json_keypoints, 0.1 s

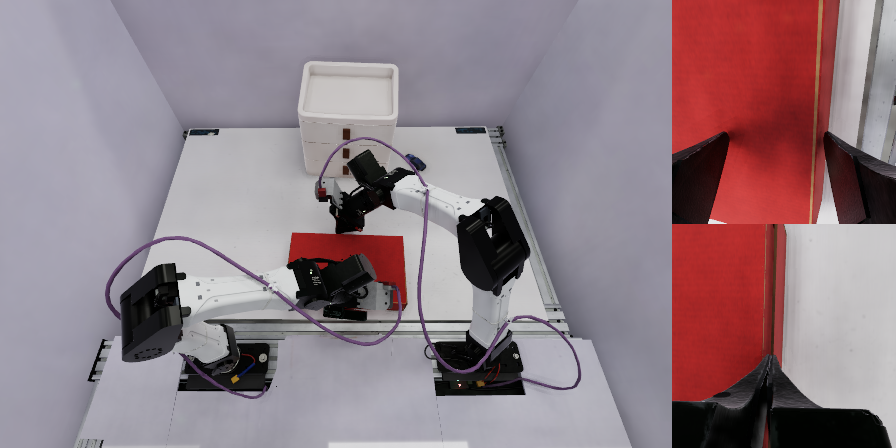R 311 32 91, -7 72 -69, 99 -5 -15, 0. L 152 20 75, 30 -39 -87, -93 8 -35, 77. Camera -117 27 853, 51 1 -86, 0 -100 -2
{"right": {"points": [319.7, -54.4, 174.1, 301.5, 32.7, 92.9, 321.3, 31.7, 89.9]}, "left": {"points": [116.1, 66.5, 179.5, 106.8, 23.7, 57.7, 197.1, 16.4, 91.8]}}

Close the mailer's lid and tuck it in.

{"right": {"points": [328.5, -51.4, 181.3, 306.8, 32.8, 97.9, 326.4, 31.8, 94.3]}, "left": {"points": [117.6, 70.3, 172.7, 111.3, 31.6, 49.6, 200.2, 24.1, 84.7]}}
